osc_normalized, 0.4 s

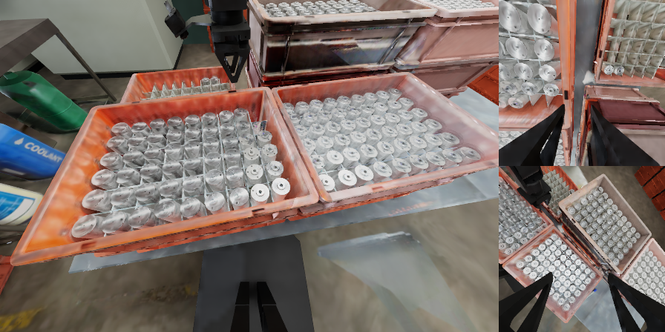R 532 -253 527, 45 33 -83, 81 -55 22, 84. L 575 64 266, 2 1 -100, 98 21 2, 39. Base. Camera 218 25 444, 50 0 -87, 0 -100 0

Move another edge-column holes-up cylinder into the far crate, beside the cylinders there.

[0.000, 0.000, 0.000, 0.000, 0.000, 0.000, -0.69, -0.271, -0.093, -0.014, 0.000, 0.010, 0.018, 0.22, 0.000, 0.000, 0.000]
